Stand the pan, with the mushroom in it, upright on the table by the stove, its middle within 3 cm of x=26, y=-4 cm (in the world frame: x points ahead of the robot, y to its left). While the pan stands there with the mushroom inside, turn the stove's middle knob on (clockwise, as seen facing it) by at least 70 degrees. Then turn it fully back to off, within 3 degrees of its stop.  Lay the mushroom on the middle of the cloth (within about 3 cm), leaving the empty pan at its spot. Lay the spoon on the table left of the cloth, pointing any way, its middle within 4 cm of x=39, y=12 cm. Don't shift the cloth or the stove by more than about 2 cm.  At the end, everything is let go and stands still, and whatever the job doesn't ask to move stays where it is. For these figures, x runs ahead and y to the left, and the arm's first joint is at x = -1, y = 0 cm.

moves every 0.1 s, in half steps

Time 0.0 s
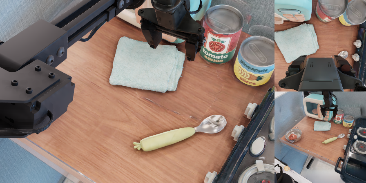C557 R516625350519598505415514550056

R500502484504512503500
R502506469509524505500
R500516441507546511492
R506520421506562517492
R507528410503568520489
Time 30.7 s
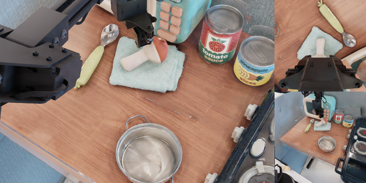C557 R501631362500600500540500408038

hold
hold
hold
hold
hold
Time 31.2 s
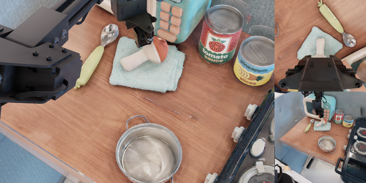C557 R501631362500600500540500408038

hold
hold
hold
hold
hold
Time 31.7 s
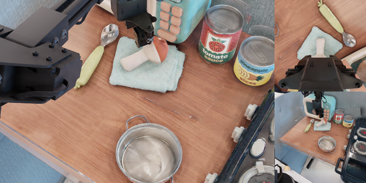C557 R501631362500600500540500408038

done
